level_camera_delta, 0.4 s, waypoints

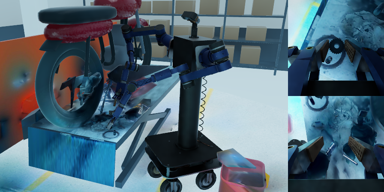R -201 773 1887, -22 90 -38, -86 0 50, 57. L -244 834 1669, -50 87 0, 1 0 100, 37. Camera 891, 0 34 94, 100 0 0

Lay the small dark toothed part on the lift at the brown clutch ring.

R500500500500500500502 L497512480500495501463
